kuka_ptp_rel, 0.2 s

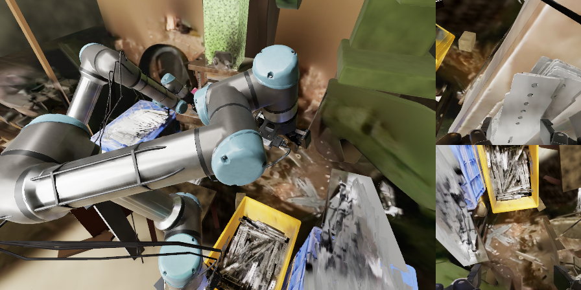R joints 44 -126 111 -95 -70 -42, 378 -371 413, 48 0 -88, 0 100 0, 88. L joints 89 -47 96 -171 -115 35, 763 309 35, 48 -43 -76, 68 73 2, 63. Camera -107 -520 831, 57 46 -68, 63 -78 0

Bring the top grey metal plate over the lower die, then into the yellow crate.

L: PTP_REL {A1 -0.17, A2 -0.01, A3 0.10, A4 -0.34, A5 0.36, A6 -0.61}
L: GRIP(44.3)
